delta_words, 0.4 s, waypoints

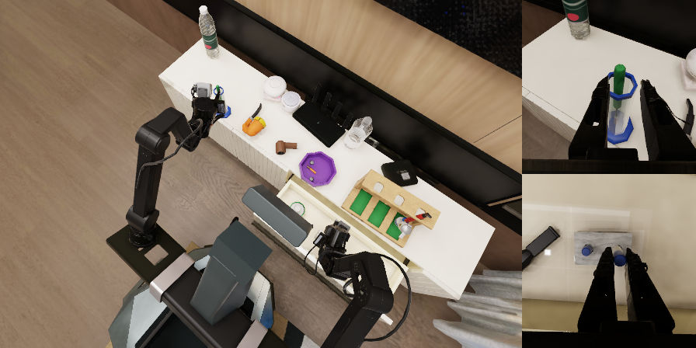R 263 1015 91, 29 87 40, 81 0 -59, 8. L -166 803 594, 15 25 96, 99 -1 -15, 26. Camera 1140, 0 94 33, 100 0 0

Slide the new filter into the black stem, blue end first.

R left 14 up 44 away 16 tipaway 2 cw 2 tipleft 4 close 8 L right 74 down 18 near 76 tipnear 3 cw 20 tipleft 9 open 1
